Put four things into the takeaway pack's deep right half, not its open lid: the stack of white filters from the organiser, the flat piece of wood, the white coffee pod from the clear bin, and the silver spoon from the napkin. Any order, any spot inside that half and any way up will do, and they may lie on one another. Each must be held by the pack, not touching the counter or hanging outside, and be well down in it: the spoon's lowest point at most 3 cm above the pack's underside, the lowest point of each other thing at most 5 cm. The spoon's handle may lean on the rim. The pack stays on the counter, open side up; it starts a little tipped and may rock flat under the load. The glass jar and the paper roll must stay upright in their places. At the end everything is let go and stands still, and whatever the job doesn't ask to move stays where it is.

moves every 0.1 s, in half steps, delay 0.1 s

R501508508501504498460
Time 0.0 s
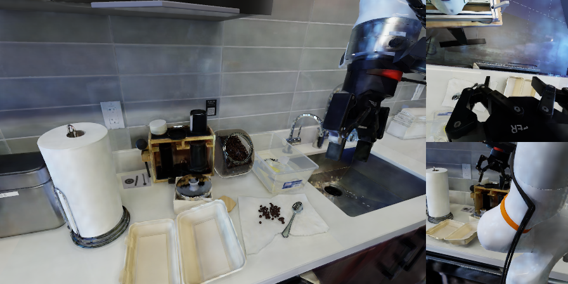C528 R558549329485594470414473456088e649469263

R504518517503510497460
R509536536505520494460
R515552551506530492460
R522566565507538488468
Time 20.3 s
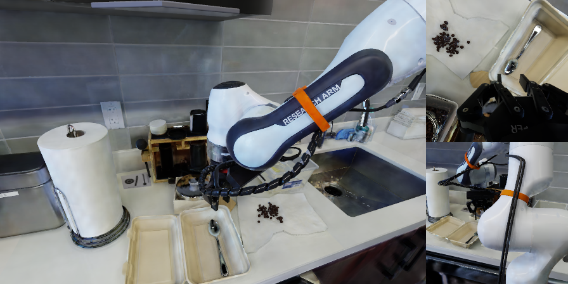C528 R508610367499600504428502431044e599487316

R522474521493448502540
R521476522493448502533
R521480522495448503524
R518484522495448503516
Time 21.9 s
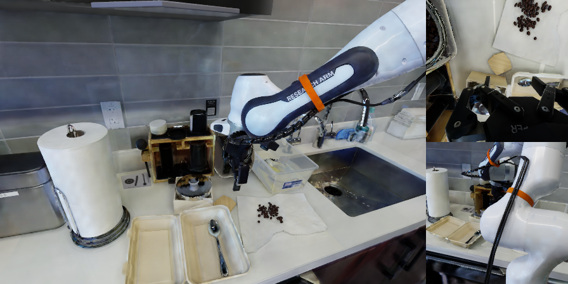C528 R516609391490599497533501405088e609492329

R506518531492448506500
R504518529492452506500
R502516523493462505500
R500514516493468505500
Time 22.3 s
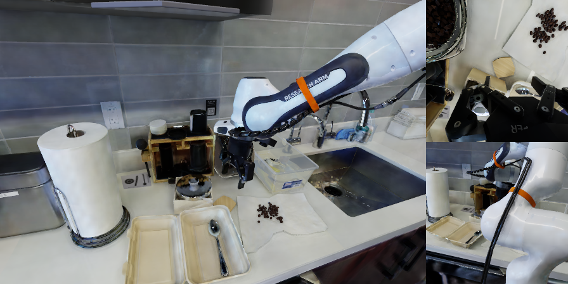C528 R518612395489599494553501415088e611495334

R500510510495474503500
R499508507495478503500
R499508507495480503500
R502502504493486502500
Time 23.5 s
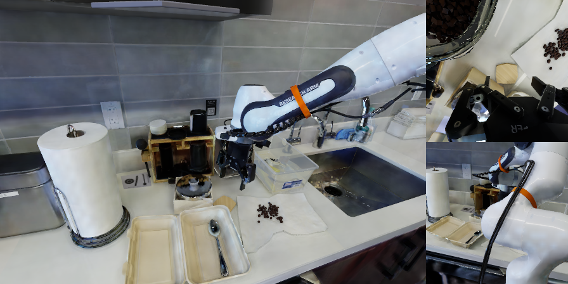C528 R518618400488599489572501430088e611503340

R501490496
R501490496
R501490496
R503492497
R501496498
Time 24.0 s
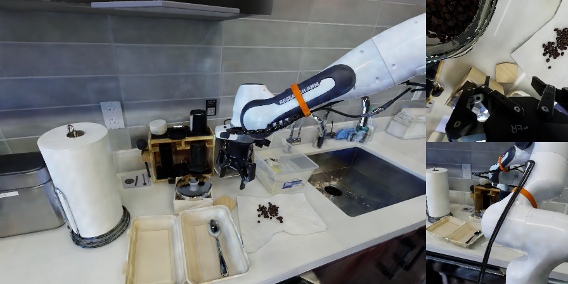C528 R518618399488599488572500431088e611503340

hold
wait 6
R500500497499504502500
R498502493497508503500
R493510486495518506500
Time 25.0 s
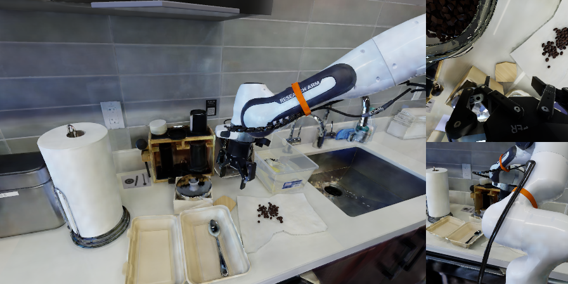C528 R518617399488598487572500431088e612503341

R487516481492528509500
R479532472491538514500
R475544467490544515500
R477558468493536512500
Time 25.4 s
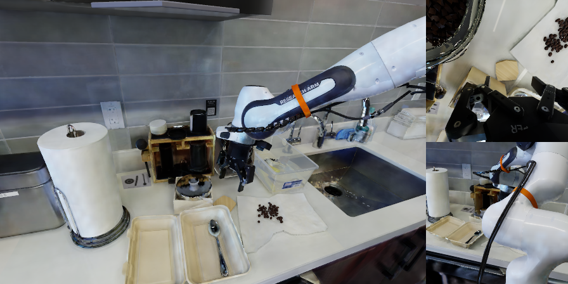C528 R517620398483597485564499424088e613504342

R480564473495526509500
R486554483498516506500
R486548489500512503500
R489540494503510503500
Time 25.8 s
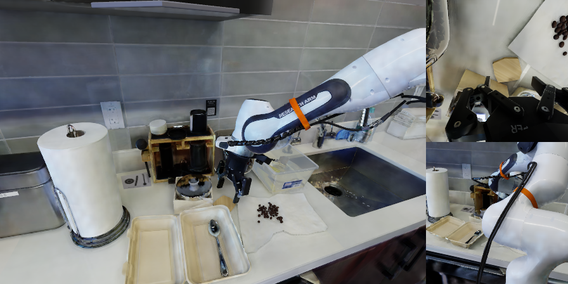C528 R514628394478596483557498418088e612507344

R490528497504508501500
R490524500504508501500
R492522501504508501500
R493522502504508501500
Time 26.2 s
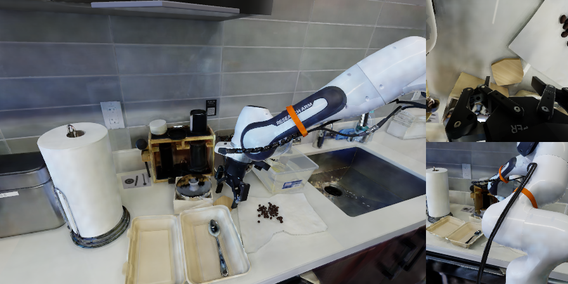C528 R513632392477596482556498417088e611510345

R495520503506506499500
R495522503506506499500
R492522504506506499500
R492524504506506499500
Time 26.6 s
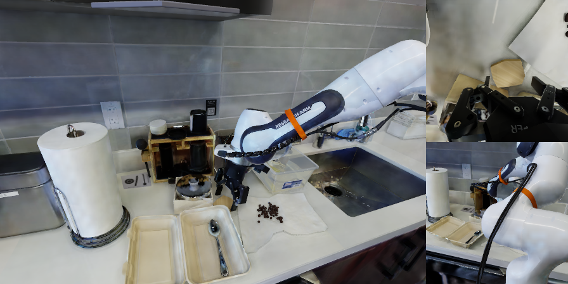C528 R512634392477596482556498417088e611511345

R492520506506506499500
R494514508506506499500
R494510511506506499500
R495506512506506499500
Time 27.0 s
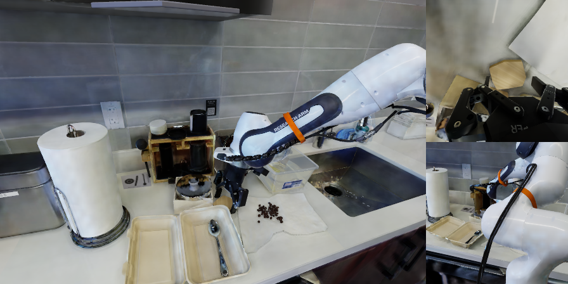C528 R512636391477596482556498417088e610512345

R497506510506506499500
R497506510506506499500
R496506507506506499500
R496506507506506499500
R496506507506506499500
R496506507506506499500
R496506507506506499500
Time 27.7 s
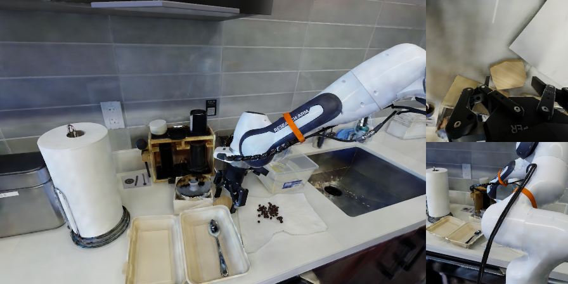C528 R512636392477596483556499417088e610512345

R498506506504506498500
R500504503
hold
R503498503
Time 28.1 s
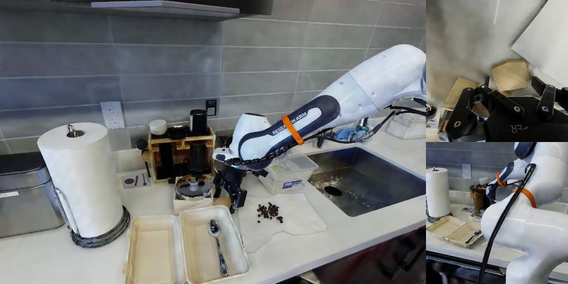C528 R511637392477596485554500416088e609512345

R503496503
R503496503
R503496503
R502496501
R502496501
R503496500
hold
hold
hold
R501496498
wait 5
R503500497500500500460
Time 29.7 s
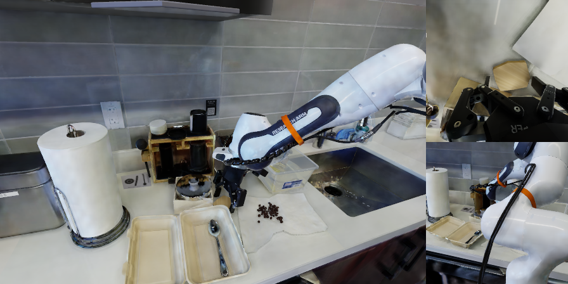C528 R511637393476596485553500415088e608512345

R503500497500500500460
R503500497500500500460
R503500497500500500460
R504504495498500499460
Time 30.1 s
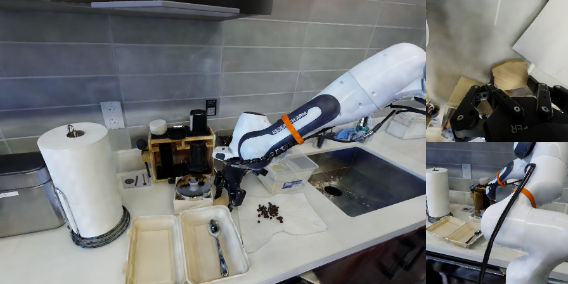C528 R511637393476596486553500415071e608512345

R504504495498500499460
R503502497500500500460
R503502497
R503502497
R503502497
R503502497
R507490501
R509476505
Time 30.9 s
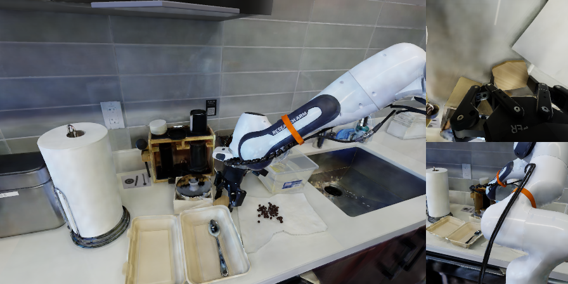C528 R511637393477596486553500415071e608511344

R511446506
R511418509
R508386496
R506366484
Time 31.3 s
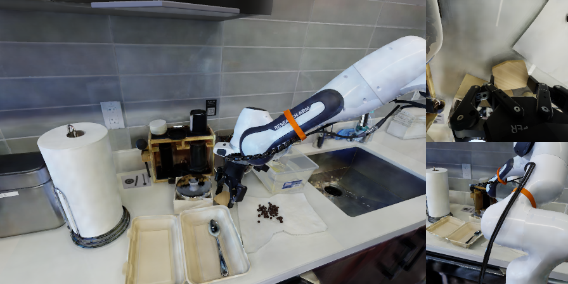C528 R512633395477596488553502415071e609509343

R497376459493498499490
R493394440493498499490
R493432440493498499490
R497460451493498499490
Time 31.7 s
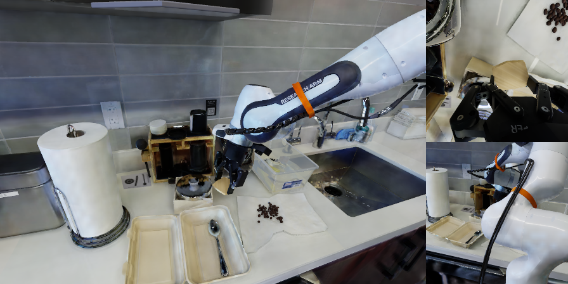C528 R510614391476596488553502415071e612499337

R501478464493498499490
R502484473494500501490
R500486482
R499484486
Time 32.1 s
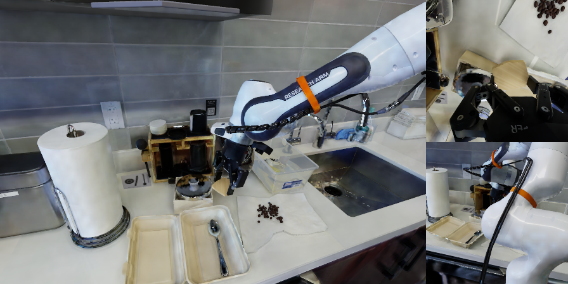C528 R510612387477597487554501416071e612495334

R498484490
R496484492
R495486493
R495486493
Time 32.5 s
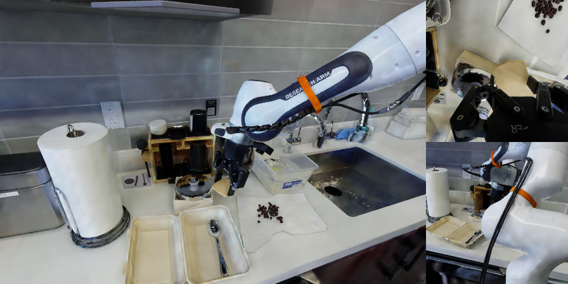C528 R510611386478597487553501415071e612495334

R498488496
R498490496
R500492497
R498492496
R498492496
R498492496
R498492496
R498492496
R500492497
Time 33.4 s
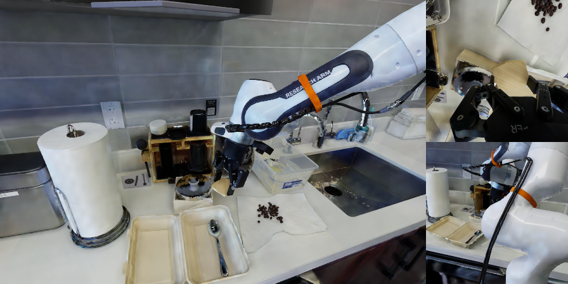C528 R509611385477596487553501415071e612495334

R501494498
hold
hold
hold
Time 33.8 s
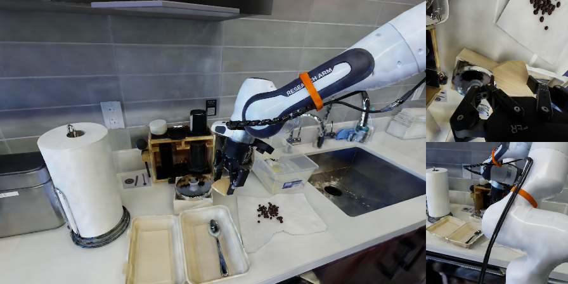C528 R510610385476596486553500415071e613494334

hold
hold
hold
R492500488501504498490
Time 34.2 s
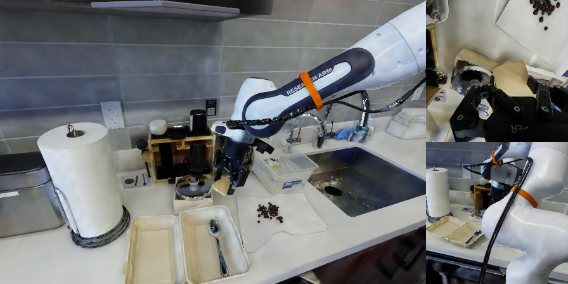C528 R510610385476596485553500415071e613494334

R485500477500508497490
R473500451502516494490
R463502428504524493490
R470502436505522491490
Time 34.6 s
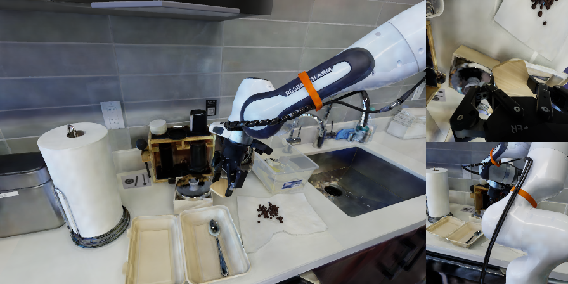C528 R508609383477596485552499414071e612494334

R470506436509526492490
R470508439510530490490
R471512437512532492490
R470528436512530492490
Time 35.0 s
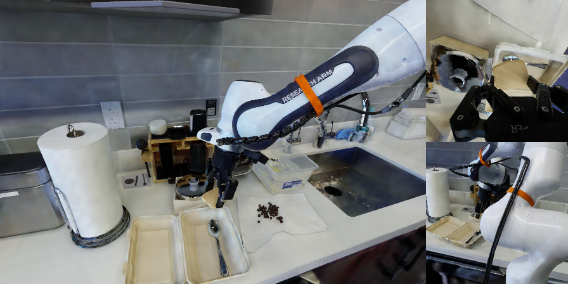C528 R501609369480597487541496409071e607491328

R470544439512530492490
R481540461511522493490
R485554477510518498490
R488560490508514499490
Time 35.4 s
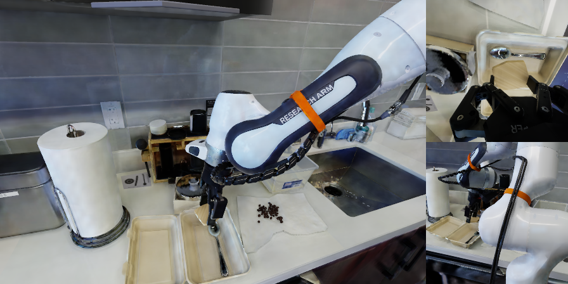C528 R497614359483598491530496405071e602491324

R491558498507510501490
R490562500507508501490
R487560503506506502490
R487556503506504502490
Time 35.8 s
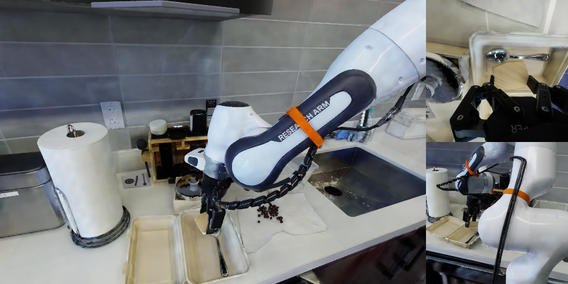C528 R497620358485599493527497404071e599492324

R485550503505504504490
R485544503505504504490
R486534504506504502490
R485532506506504502490
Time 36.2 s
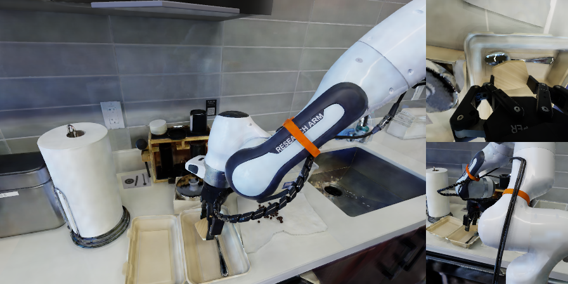C528 R498625357484599493526497403071e597495325

R483532504506502502490
R483534504505502504490
R483536504505502504490
R482532506505504504490
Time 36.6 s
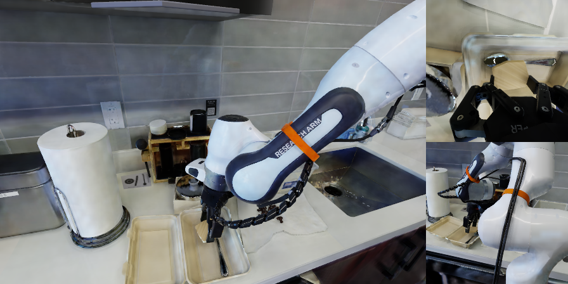C528 R498627357485599493526497403071e597496325

R484528507506502502514
R482522506506502502512
R482518506506502502512
R482516506505504504507
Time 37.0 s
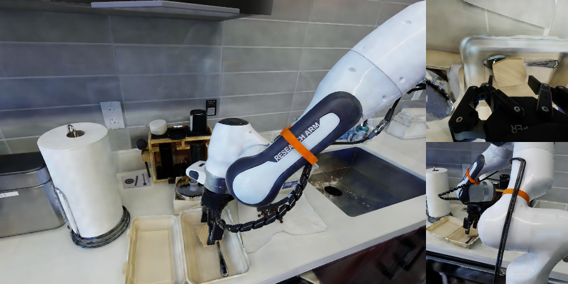C528 R498629357485599493526497404080e596497326

R482516506505504504500
R486516504
R486514504
R488512505
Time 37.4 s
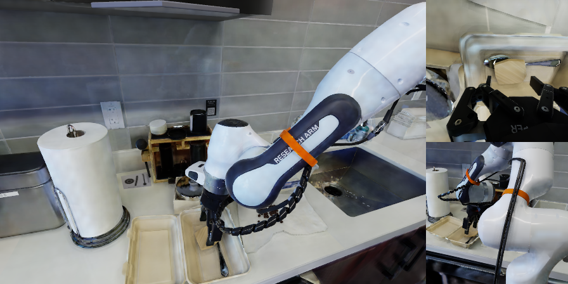C528 R497630357484599494525498403083e596497326

R488512505
R489512504
R489512504
R490510502
R492508501
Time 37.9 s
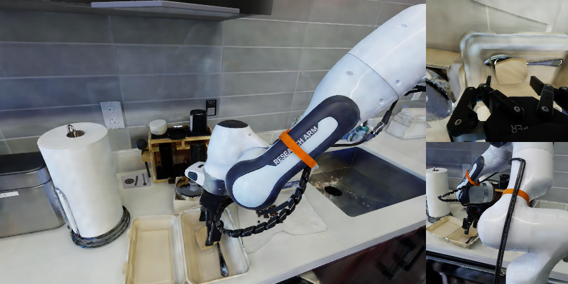C528 R497630358484598494525499403083e595498326

R493506502
R493506502
R493506502
R493506502
R494506501
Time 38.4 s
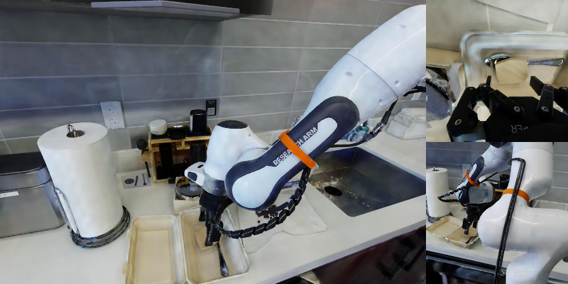C528 R496630358483598495525499403083e595498326

R496506502
hold
hold
hold
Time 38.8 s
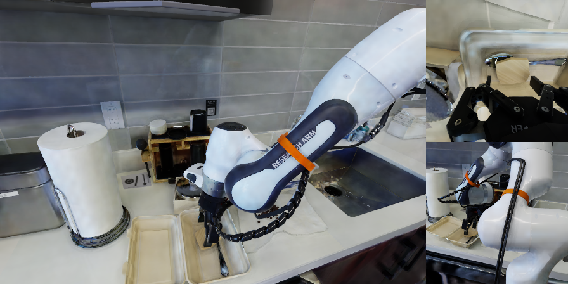C528 R496631358483598495525500403083e594498326

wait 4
R506482499
R507466501
R516430503
R525396505
R548370517498508496480
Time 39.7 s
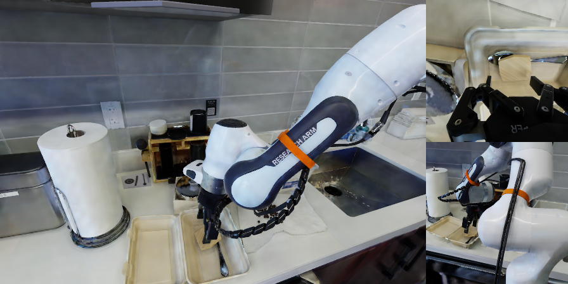C528 R495628359482598497524501403083e596497326

R572358526497514495480
R589380534495520493483
R597408536494524492492
R597432536492524494500
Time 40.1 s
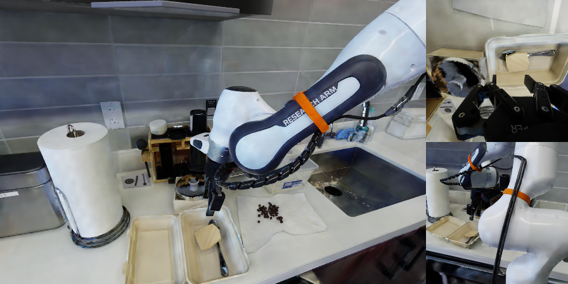C528 R499609367481598499515502401063e603488321

R577460517492518494500
R573466519492520494500
R572468523492524494500
R577464535492530494500
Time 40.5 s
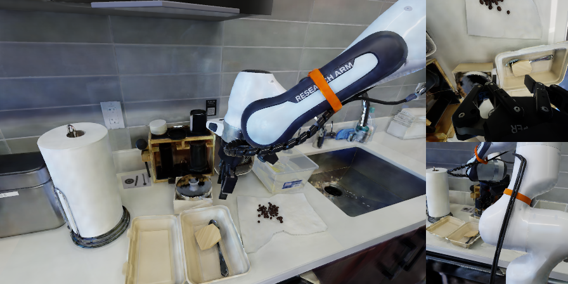C528 R509603375483598500503500400063e608484318

R568468525494524495500
R570466529493524496500
R572464529493528496500
R579460536491532495500
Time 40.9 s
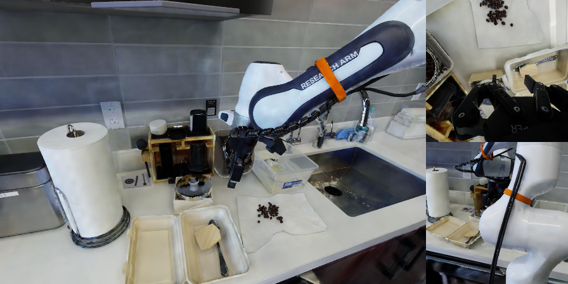C528 R516599383483599501490499401063e611482317

R566466523493524496500
R564466527493524496500
R563466531493528496500
R569464539490532497500
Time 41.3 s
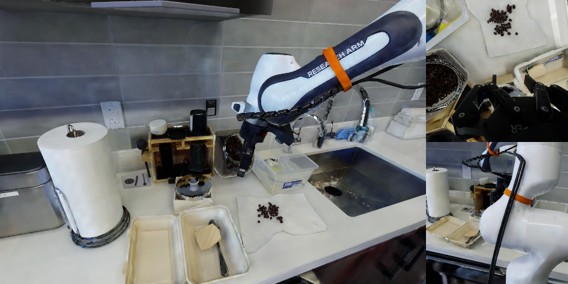C528 R525595391485599503476499403063e614480316

R555470527491524498500
R554470535491526498500
R553472539492528501500
R557470547492532501500
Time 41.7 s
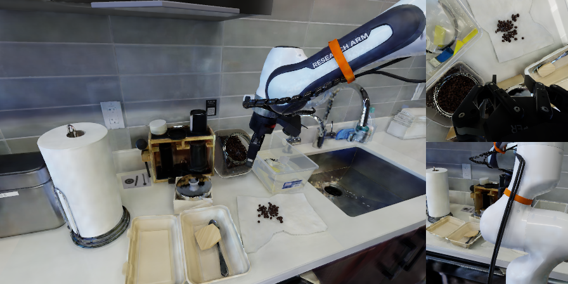C528 R533592399486599504463498407063e616479316

R561472555490536502500
R563474559490536502500
R557478557491536505500
R550486562491536505500
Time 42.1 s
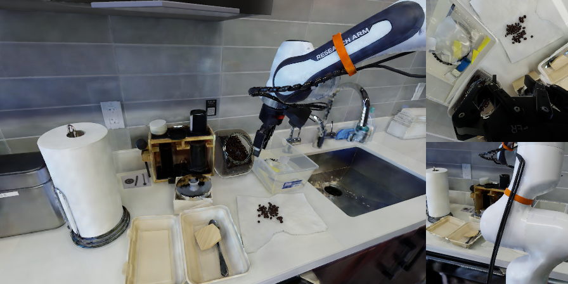C528 R541588409486599506449498414063e617479317

R545492565491536508500
R539498563491534508500
R535504568491534511500
R534508572491536511500
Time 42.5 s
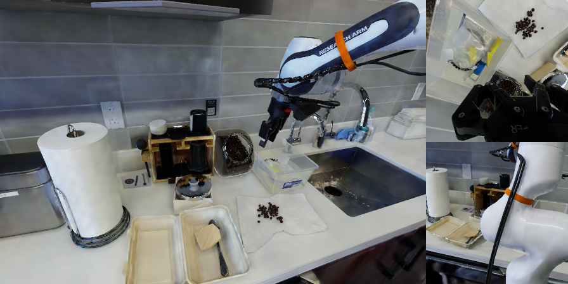C528 R549586420485598509433496425063e619481320

R528510570493534512500
R527514574494534513500
R524516577494536513500
R520516576496534515500
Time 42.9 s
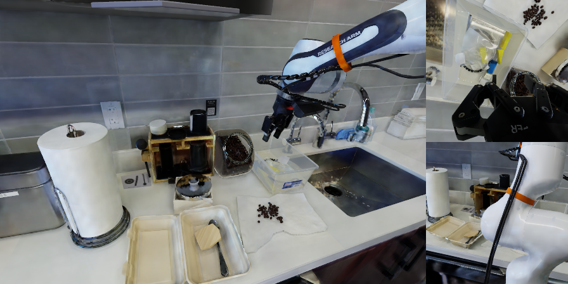C528 R556587433482598511420492440063e620484325

R516520581499534514500
R515526585499534514500
R514528584499534514500
R505538585497532516500
